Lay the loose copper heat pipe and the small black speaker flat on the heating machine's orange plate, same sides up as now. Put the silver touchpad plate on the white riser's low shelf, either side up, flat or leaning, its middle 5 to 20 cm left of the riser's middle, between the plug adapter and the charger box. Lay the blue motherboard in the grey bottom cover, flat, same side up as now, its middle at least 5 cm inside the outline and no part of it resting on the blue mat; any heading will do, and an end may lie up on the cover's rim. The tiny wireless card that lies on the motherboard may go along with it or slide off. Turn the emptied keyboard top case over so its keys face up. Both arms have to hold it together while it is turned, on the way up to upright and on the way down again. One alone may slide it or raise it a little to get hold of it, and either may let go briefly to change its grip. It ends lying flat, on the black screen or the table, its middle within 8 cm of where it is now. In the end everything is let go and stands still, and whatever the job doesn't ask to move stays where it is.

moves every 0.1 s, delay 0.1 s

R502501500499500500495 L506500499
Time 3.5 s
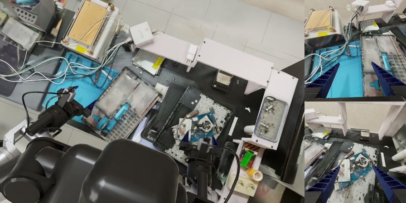C583 R551754250516558580598498482104e526690133 L425757294547560564581500441104e364673205

R503502499498500500495 L512500498500501501500
R505501500 L516500497499502500500
R505501500498500501500 L515500497499502500500
R505503499 L515500497500502501500
R505501500499499500500 L516500498
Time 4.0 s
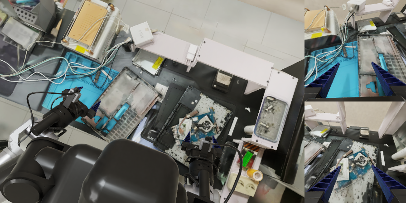C583 R552755249516561578598498482099e528691134 L431758293548562562579500439104e366677204

R504502500498499500500 L516500498500502500500
R504503500 L513500498
R504502500498500501500 L513500498499502500500
R505503499 L514500497
R505501500498500500500 L515499498500502500500
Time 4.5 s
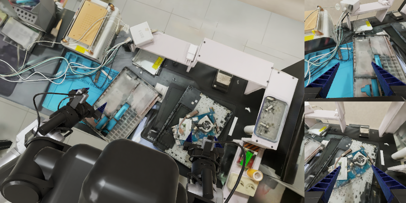C583 R554756249514564576598499483099e532692135 L439758292550563560577500436104e369682203

R504502499 L515500497
R504501500499500500500 L515500498500502501500
R505502500498500500500 L516500497
R505503499 L516499498500502500500
R504502500499500500500 L513499497
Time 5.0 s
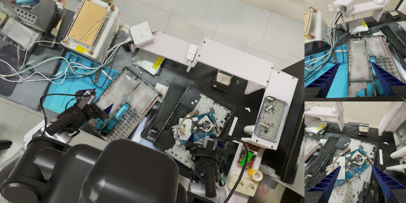C583 R556757249514566574598498483099e535692135 L445758290550563559575501434104e372686203

R504502499498500501492 L513499498499502501486
R504502499498500501492 L515500497499502501486
R504501500 L516499498500502500493
R504502500498499500500 L515500497
R504503499 L515500498500502500500
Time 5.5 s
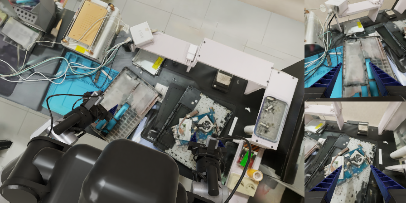C583 R558758249513568572599499483091e538693136 L452758289552565556573501432090e374691204

R505502500498500500500 L515500498
R504503499 L515500498500502501500
R504501500 L513500497
R504502499498500500500 L514499498500501500489
R504502499 L514500497499502500489
